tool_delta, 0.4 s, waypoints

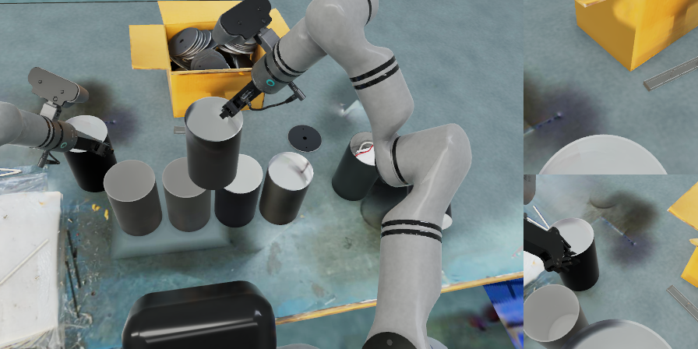R 6 554 509, -39 88 28, 58 0 82, 8. L -266 727 532, 24 83 51, 91 0 -42, 7. Camera 889, 10 83 55, 99 -12 0

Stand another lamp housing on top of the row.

R492499514500499500492 L536499457500502500493
